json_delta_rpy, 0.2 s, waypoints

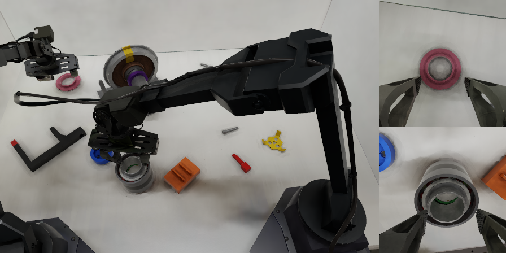R 206 98 115, -2 -2 -100, -26 -96 2, 57. L 590 325 62, 45 4 -89, 6 -100 -1, 67. Camera -119 -3 715, 56 -8 -83, -15 -99 -1

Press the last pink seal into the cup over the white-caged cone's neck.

{"right": {"position": {"x": 3.5, "y": 4.8, "z": 20.4}, "rotation": {"roll": 1.5, "pitch": -1.0, "yaw": 0.0}, "grip": 0.83}, "left": {"position": {"x": -0.1, "y": 0.0, "z": -0.3}, "rotation": {"roll": 0.0, "pitch": -0.1, "yaw": 0.0}}}
